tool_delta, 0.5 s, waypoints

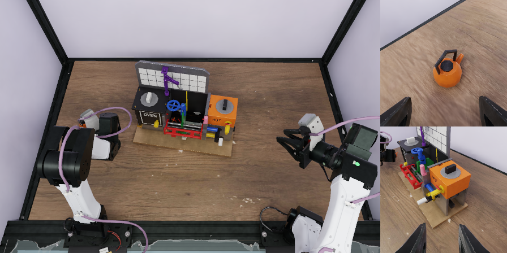R 269 712 393, -66 37 66, 71 -1 71, 27. L -369 945 548, -62 50 60, 71 3 71, 62. Camera 979, 1 86 51, 100 -1 0

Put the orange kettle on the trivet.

R500500500500500500501 L506505501498500497501
